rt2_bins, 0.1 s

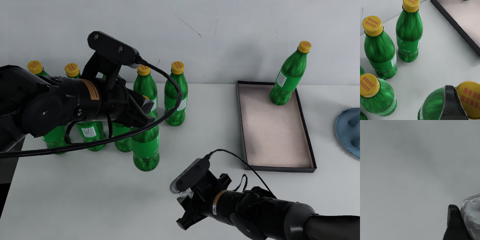R 239 -67 68, 43 41 -81, 69 -72 0, 33. L 320 29 306, 51 -48 -71, -63 -77 7, 28. Camera 2 -8 721, 56 -6 -83, -4 -100 5

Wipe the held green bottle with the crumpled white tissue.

0 124 117 122 118 140 122 189 140 124 118 128 128 130 255
